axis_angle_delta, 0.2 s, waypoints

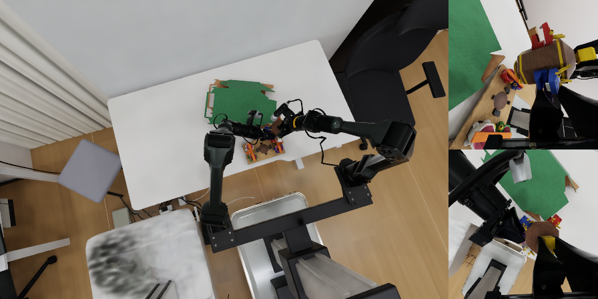R 278 -84 217, 28 18 -94, 49 -87 -2, 19. L 260 -34 160, -34 -84 -42, -44 -26 86, 27. Camera 42 257 1255, 20 -6 -98, -29 -96 0

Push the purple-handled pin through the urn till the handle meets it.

right position: 0.2 -0.2 0.0; rotation: -0.65 -0.69 -0.33 0.3; gripper: 0.0
left position: 0.1 0.0 0.2; rotation: 0.11 -0.77 0.63 0.6; gripper: 2.7
